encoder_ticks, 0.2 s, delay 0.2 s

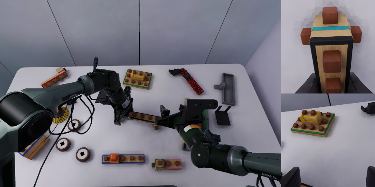R joints 45 84 -20 47 -38 -13, 302 -150 153, 84 21 -49, 12 -97 -20, 67. L joints -32 125 -89 -16 53 -101, 336 9 50, -6 -27 -96, 97 -24 0, 31. Camera 2 -33 704, 55 -1 -83, -2 -100 0
2557,3008,1826,2586,1612,1905,67,1681,3475,1031,1864,2650,894,31

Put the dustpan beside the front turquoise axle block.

2340,3018,1752,2356,1708,1969,68,1682,3478,1029,1865,2654,888,0
